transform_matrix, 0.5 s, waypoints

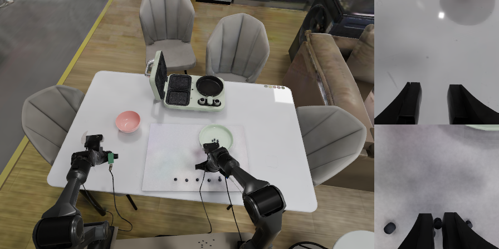R 317 -131 64, 17 4 -98, 19 -98 0, 7. L 292 347 143, 47 9 -88, 17 -98 -1, 24. Camera -99 -29 1029, 56 3 -83, 9 -100 3
right matrix: 0.968 0.186 0.170 0.317 0.183 -0.983 0.037 -0.131 0.173 -0.004 -0.985 0.064; gripper: 0.007
left matrix: 0.866 0.174 0.468 0.292 0.150 -0.985 0.088 0.347 0.477 -0.006 -0.879 0.143; gripper: 0.024

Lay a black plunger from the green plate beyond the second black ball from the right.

right matrix: 0.968 0.194 0.161 0.303 0.191 -0.981 0.034 -0.125 0.164 -0.002 -0.986 0.028; gripper: 0.003
left matrix: 0.867 0.180 0.466 0.293 0.154 -0.984 0.093 0.347 0.475 -0.009 -0.880 0.143; gripper: 0.023
